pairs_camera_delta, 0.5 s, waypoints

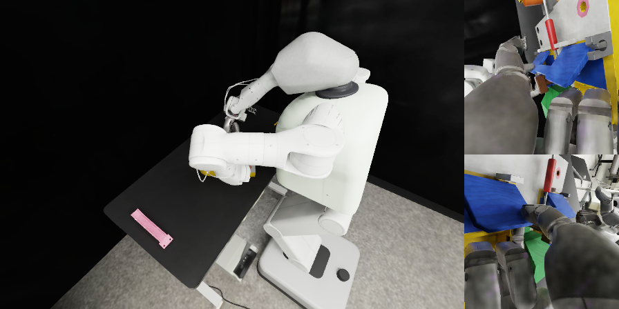R 23 -62 1200, 49 85 18, 77 -33 -55, 5, tips -39 -89 191, -39 -100 192, -24 -79 96, -4 -83 91, 16 -88 80. L 37 35 1102, 57 -12 81, -77 28 58, 92, tips -57 44 199, -58 153 198, -25 76 100, -5 79 94, 14 83 85. Camera 935, 0 -67 -74

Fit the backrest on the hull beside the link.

R: position x=+9 y=-3 z=-3 rotation rx=+0.1 ry=-9.5 rz=+8.8 grip=-5 thumb thumb_x=-1 thumb_y=+1 thumb_z=+1 ring ring_x=+0 ring_y=+0 ring_z=+0 little little_x=+0 little_y=+0 little_z=+0 | L: position x=+0 y=+0 z=-1 rotation rx=-0.1 ry=+0.0 rz=+0.0 grip=+2 thumb thumb_x=+0 thumb_y=+0 thumb_z=+0 index index_x=+0 index_y=-1 index_z=+0 ring ring_x=+0 ring_y=+0 ring_z=+0
